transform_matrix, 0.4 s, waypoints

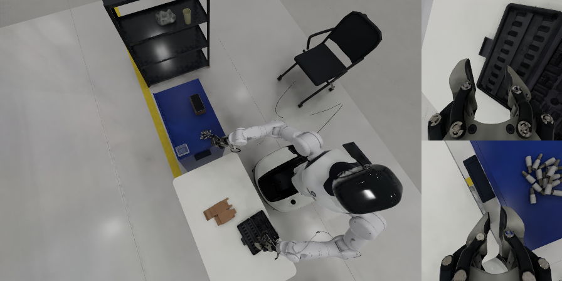R 422 -559 238, 56 -31 -77, -52 -85 -4, 14. L 488 160 119, 59 -42 -69, -80 -40 -45, 45. Camera 641 -246 1531, -15 -27 -95, -88 48 0
right matrix: 0.648 -0.521 0.556 0.422 -0.423 -0.853 -0.306 -0.559 0.633 -0.037 -0.773 0.238; gripper: 0.014
left matrix: 0.091 -0.800 0.593 0.488 -0.815 -0.402 -0.417 0.160 0.572 -0.446 -0.689 0.119; gripper: 0.045

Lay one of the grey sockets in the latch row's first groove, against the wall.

right matrix: 0.631 -0.718 0.295 0.410 -0.650 -0.696 -0.303 -0.662 0.423 0.000 -0.906 0.244; gripper: 0.013
left matrix: -0.097 -0.927 0.364 0.508 -0.930 -0.045 -0.364 0.088 0.353 -0.373 -0.858 0.104
